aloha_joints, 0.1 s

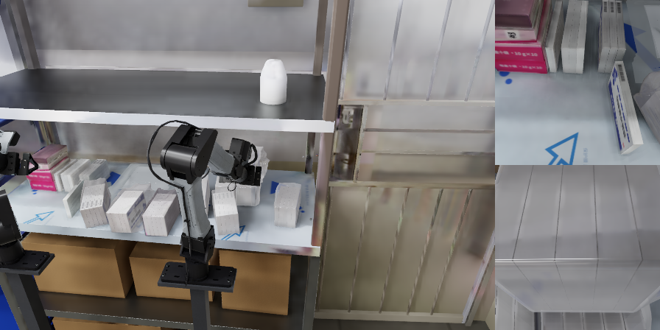R joints -16 82 37 9 -11 -7, 388 -358 122, 82 -4 -57, -5 -100 -1, 96. L joints 43 28 42 -56 34 25, 189 325 230, 83 1 -55, 2 -100 2, 98. Camera -750 -506 783, 88 10 -47, 11 -99 0
[0.747, 0.490, 0.740, -0.978, 0.593, 0.437, 1.00, -0.279, 1.432, 0.651, 0.161, -0.192, -0.128, 0.97]

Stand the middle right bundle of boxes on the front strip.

[0.747, 0.490, 0.740, -0.978, 0.593, 0.437, 1.00, -0.254, 1.515, 0.715, 0.191, -0.154, -0.108, 0.98]
